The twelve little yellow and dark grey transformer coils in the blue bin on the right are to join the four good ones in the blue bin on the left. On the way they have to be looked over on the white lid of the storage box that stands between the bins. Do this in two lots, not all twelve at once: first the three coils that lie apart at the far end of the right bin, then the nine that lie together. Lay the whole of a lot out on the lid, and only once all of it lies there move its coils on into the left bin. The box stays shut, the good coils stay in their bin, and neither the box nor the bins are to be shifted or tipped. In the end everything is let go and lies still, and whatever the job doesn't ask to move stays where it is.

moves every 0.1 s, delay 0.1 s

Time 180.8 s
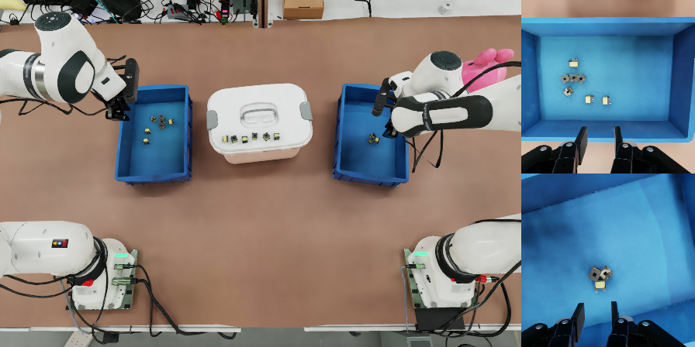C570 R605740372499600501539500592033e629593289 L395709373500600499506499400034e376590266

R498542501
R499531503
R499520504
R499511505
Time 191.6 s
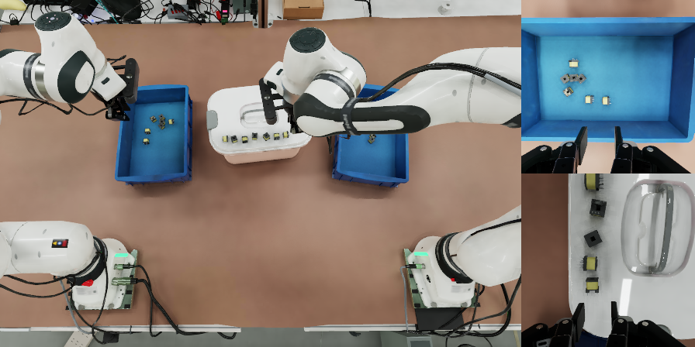C570 R524709363501600502480498598032e613598295 L395709373500600499506499400034e376590266

R583506504498476500500
R583517503498475501500
R579525505498475502500
R576528506499475503500
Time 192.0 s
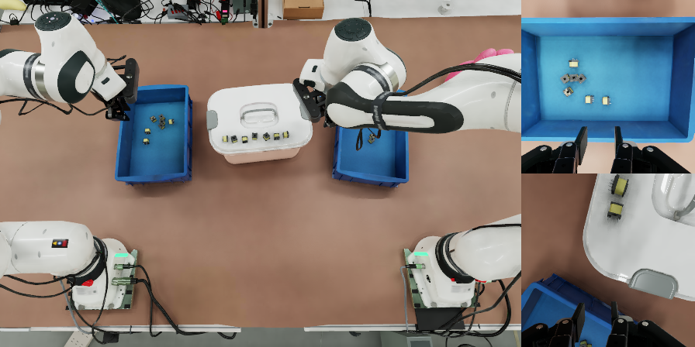C570 R549710366503600500456501590032e621593285 L395709373500600499506499400034e376590266

R572530507499475503500
R570531507500475504500
R568533507500475504500
R567535508500475504500
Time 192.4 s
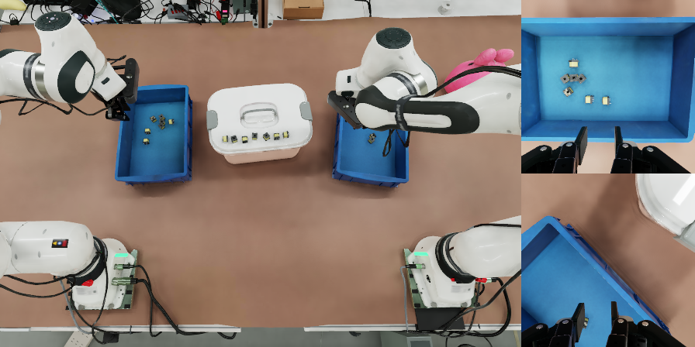C570 R573720370503600500434502575032e625592282 L395709373500600499506499400034e376590266

R561535507500477503500
R555535507500478503500
R540531507500483503500
R528529507500487502500
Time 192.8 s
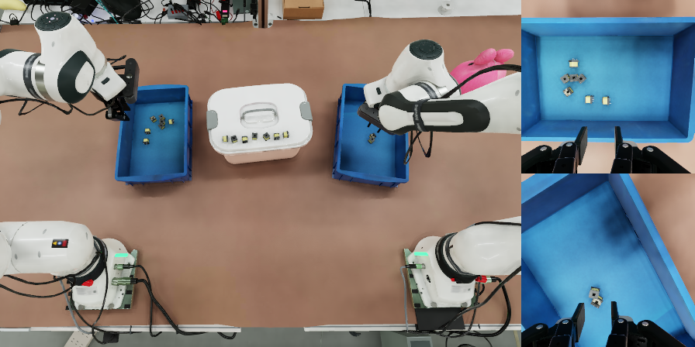C570 R593730371502600500418502558032e628592283 L395709373500600499506499400034e376590266

R513521507499492502500
R503515506499495502500
R498509507500497502500
R497506507
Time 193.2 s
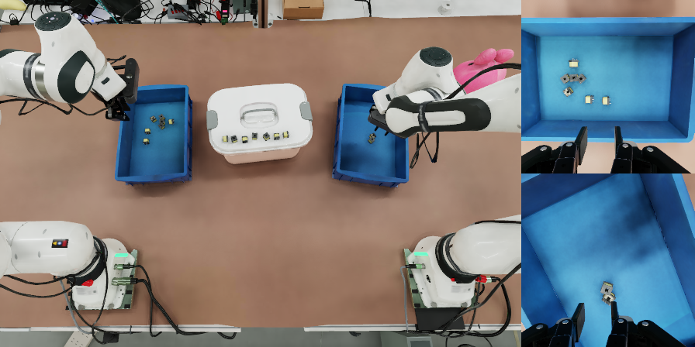C570 R599735371501600500414501551032e628592286 L395709373500600499506499400034e376590266

R497504507
R498505506
R498505505
R498504504
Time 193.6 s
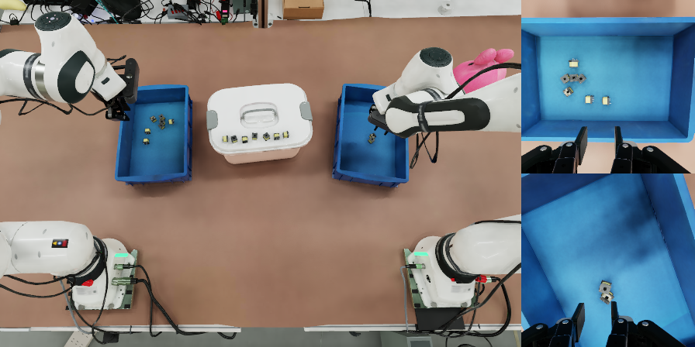C570 R599736372501600501413500550032e628592286 L395709373500600499506499400034e376590266

R497502503
R496500502
R496499502
R496498501
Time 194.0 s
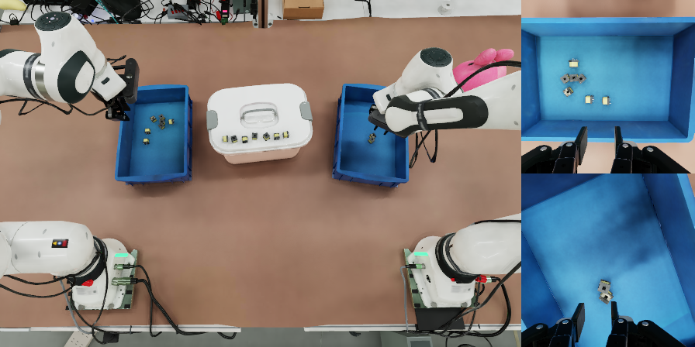C570 R599737373500600500413500550032e628593288 L395709373500600499506499400034e376590266

R497499499
R498499498
R499500498
R501500498
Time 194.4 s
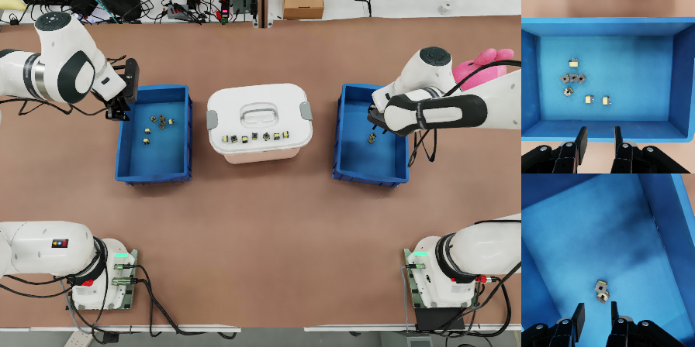C570 R598737373499600500413499550032e628593288 L395709373500600499506499400034e376590266

R501500498
R501500498
R501500498
R501500498
R501500498
R501500498
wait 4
R499510497500501499500
R498520495500502499500
R497532496500503499500
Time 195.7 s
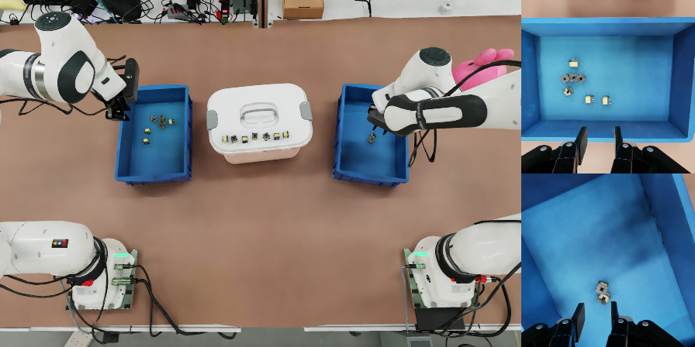C570 R598737372500600499413500550032e628593289 L395709373500600499506499400034e376590266

R497541499501504500500
R499540502502503500500
R500536504
R501523505
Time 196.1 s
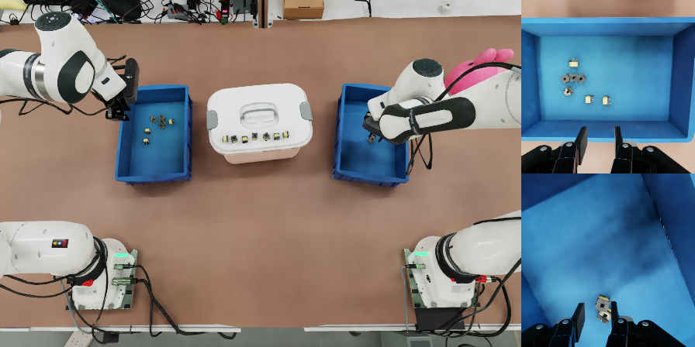C570 R598747370499600498415500553032e627595295 L395709373500600499506499400034e376590266

R501512506
R500504507502499498500
R500499508503499498500
R499499508503499498500
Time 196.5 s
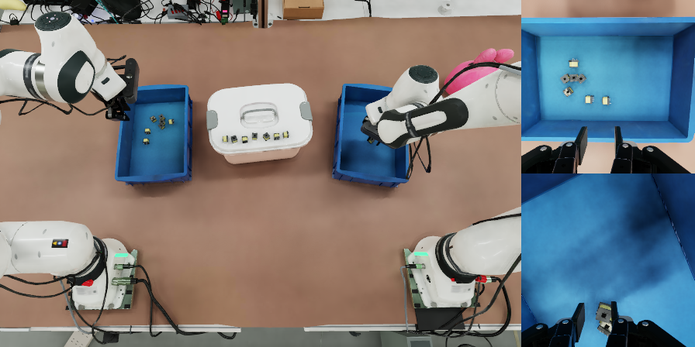C570 R598751370499600498416500553032e626597300 L395709373500600499506499400034e376590266

R499500506
R499501503
R500501502
hold
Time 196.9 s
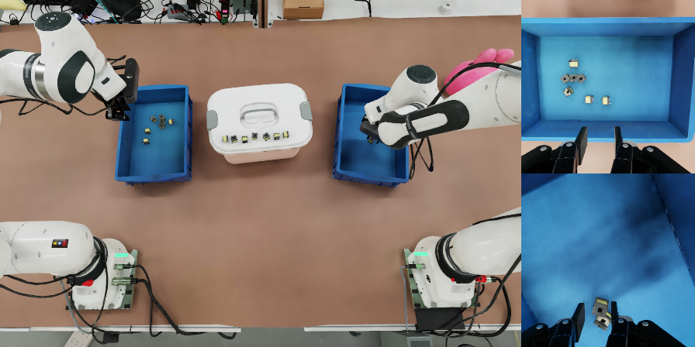C570 R598751371500600500415500553032e626597300 L395709373500600499506499400034e376590266

hold
R500506500
R500509500
R500511500
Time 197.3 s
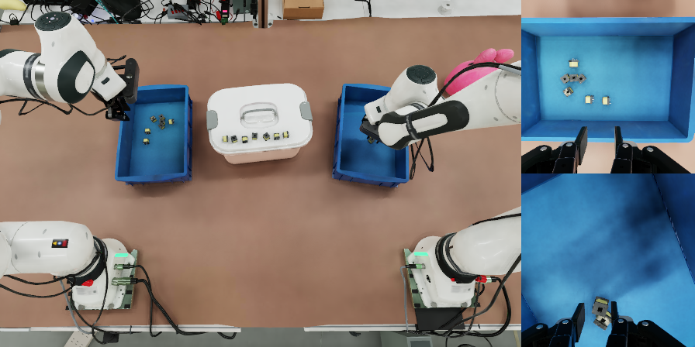C570 R598751372501600500415500553032e626597301 L395709373500600499506499400034e376590266

R500512500
R499511500
R499510500
R499506501
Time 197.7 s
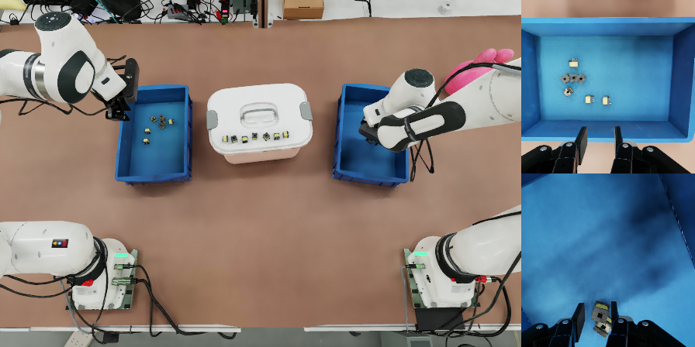C570 R598755371501600500415500553032e626598304 L395709373500600499506499400034e376590266

R499503501
hold
hold
R500499500500500500468
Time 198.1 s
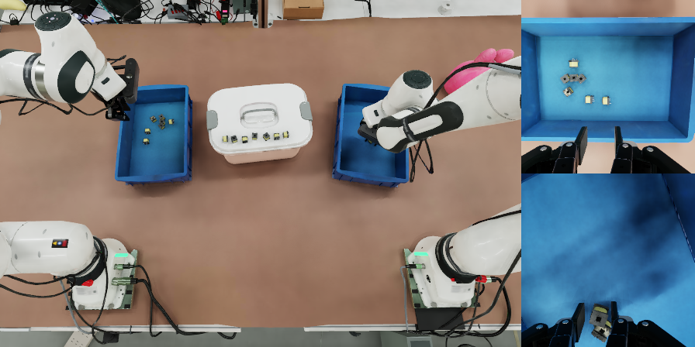C570 R598756372500600500415500553032e626599305 L395709373500600499506499400034e376590266

R500499500500500500468
R500499499500500500470
R500499499500500500485
R500499499500500500485
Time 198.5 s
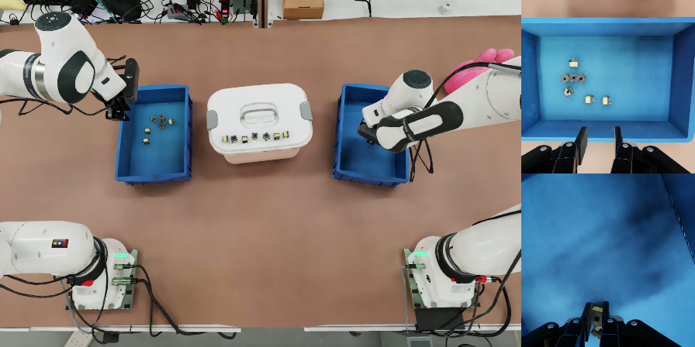C570 R598756372500600500415500553016e626599304 L395709373500600499506499400034e376590266

R500499499500500500485
R500499499
R501499499
R501499499
R501499499
R501499499
R501499499
R501499499
R501499499
R499487499
R497475499
R487455497500507500490
R476437494499513500490
R458426490499520501490
R444422487499524501490
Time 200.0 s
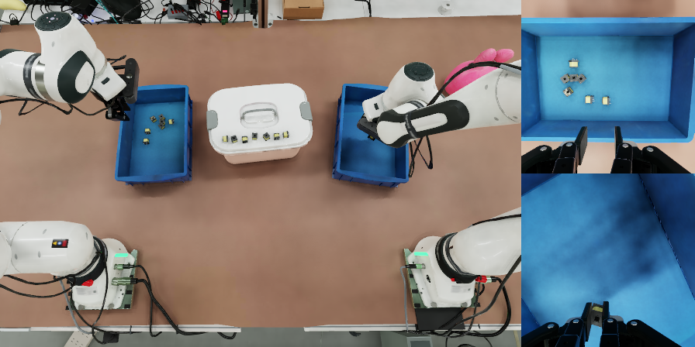C570 R595747373501600500419501559016e626596297 L395709373500600499506499400034e376590266

R433428483499526502490
R427436482499527502490
R423446482498527502490
R420453484498528502490
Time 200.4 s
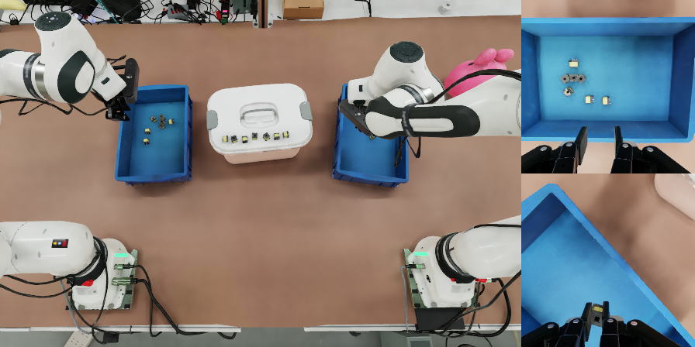C570 R576725369502600502437499578016e625592283 L395709373500600499506499400034e376590266

R416461485497528503490
R413466485497528503490
R412475486496527502490
R411484488495526502490
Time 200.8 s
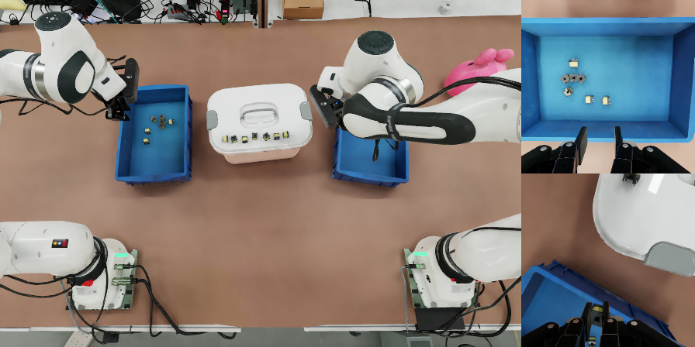C570 R553712365501600504463497593016e623592281 L395709373500600499506499400034e376590266

R419498492495522501490
R427510496496519500490
R447521499496512500490
R463527501496506500490
